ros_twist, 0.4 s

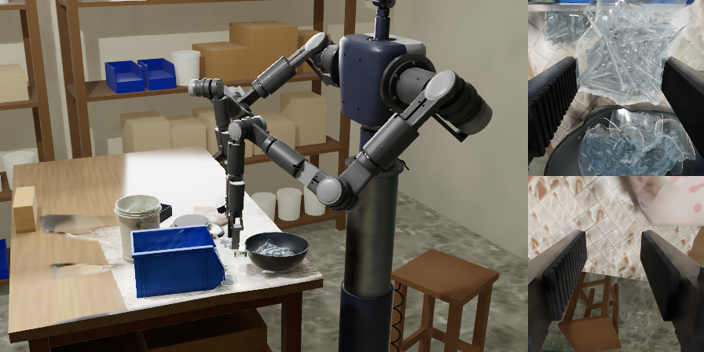R 403 -229 154, -15 -1 -99, 18 -98 -2, 38. L 502 90 97, 5 1 -100, -10 -99 -1, 55. Camera 973 1687 908, -31 -89 -34, -94 33 0

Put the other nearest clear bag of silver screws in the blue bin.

right_twist: {linear: {x: 0.000, y: 0.000, z: 0.000}, angular: {x: 0.00, y: 0.00, z: 0.00}}
right_gripper: {position: 0.040}
left_twist: {linear: {x: 0.001, y: 0.002, z: 0.002}, angular: {x: 0.00, y: 0.00, z: 0.00}}
left_gripper: {position: 0.049}
